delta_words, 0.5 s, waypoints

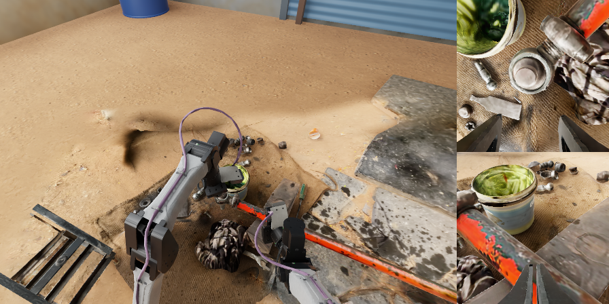R 125 745 399, -23 40 89, 97 2 25, 3. L -54 680 466, 9 98 20, 31 16 -94, 41. Camera 925, -1 73 69, 100 2 0

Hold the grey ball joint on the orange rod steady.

R right 3 up 26 near 13 tipaway 4 open 1 L right 2 up 4 away 2 tipaway 1 ccw 1 tipright 1 open 1
